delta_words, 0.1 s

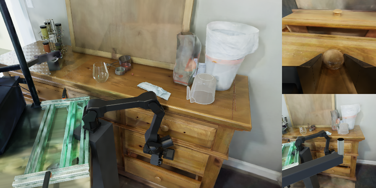R 127 980 786, 30 87 39, -91 13 40, 42. Camera 591, 0 56 83, 100 0 0

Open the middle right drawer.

R left 2 near 2 tipaway 0 close 42
